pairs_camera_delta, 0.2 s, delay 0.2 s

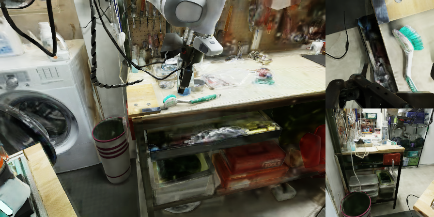R 70 -86 694, -18 73 66, 9 -65 75, 87. Camera 428, -4 -83 -55

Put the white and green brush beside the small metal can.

position x=+1 y=+3 z=+1 rotation rx=+0.0 ry=+0.2 rz=-0.1 grip=-1
